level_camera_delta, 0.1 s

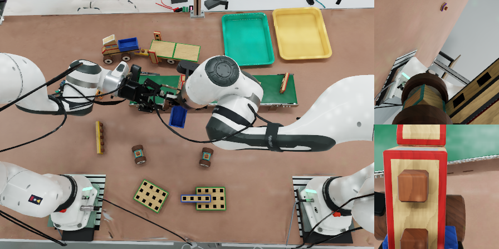R -54 725 308, -31 93 19, 93 34 -11, 53. L -114 767 339, 93 22 -30, 34 -81 47, 52. Camera 1024, -4 95 31, 100 4 0

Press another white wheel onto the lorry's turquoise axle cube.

R500500500500500500460 L499501498500500500460
